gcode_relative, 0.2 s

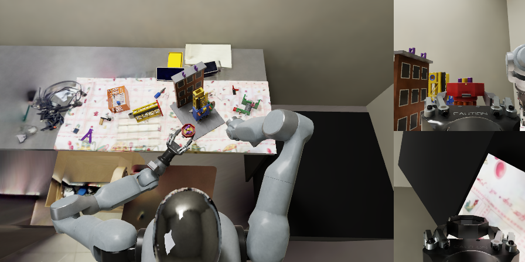R 559 -391 38, 34 -62 -71, -34 62 -70, 72. L 498 13 154, 72 -65 23, -67 -74 -1, 65. Camera -1 -19 1221, 43 -1 -90, -2 -100 0

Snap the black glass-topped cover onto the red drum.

T1 G91 G1 X-1.0 Y3.8 Z20.8 A1.2 B0.5 C0.5 S31.6
T2 G91 G1 X0.0 Y0.0 Z0.0 A0.0 B0.0 C0.0 S23.5
